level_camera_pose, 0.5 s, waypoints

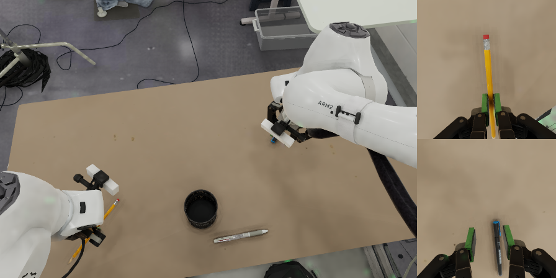R 202 678 334, -13 98 -13, -77 -1 64, 37. L -287 686 83, 0 100 -1, 84 0 -54, 6. Camera 752, 0 90 43, 100 0 0
R551670333487598487423499564037 L428672271500600499584500446006

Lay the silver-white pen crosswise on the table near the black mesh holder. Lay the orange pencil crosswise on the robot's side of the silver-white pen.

R558669351489598486421499561036 L464672259500600500544500410000
